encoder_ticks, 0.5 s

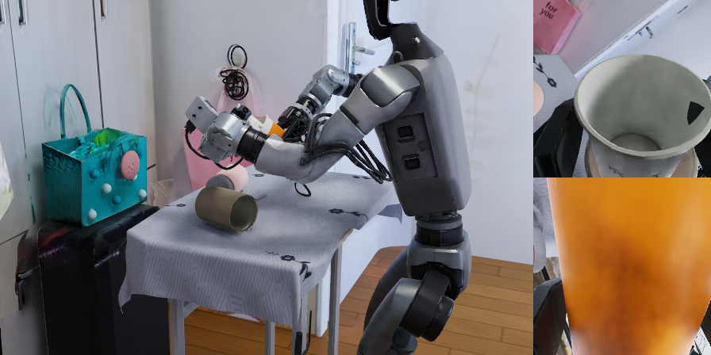R joints -59 -49 31 -17 -82 -57 13, 270 8 131, 25 74 -62, -71 58 41, 71. L joints -54 29 11 20 -51 73 -56, 338 47 189, 26 -96 8, -61 -10 79, 60. Camera -270 1193 431, 41 -87 -27, -90 -43 1
1382,1491,2402,1858,1118,1403,2197,71,1439,2379,2176,2276,1466,2879,1413,60

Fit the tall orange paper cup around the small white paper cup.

1382,1492,2402,1858,1118,1403,2197,69,1499,2342,2197,2191,1444,2889,1458,59
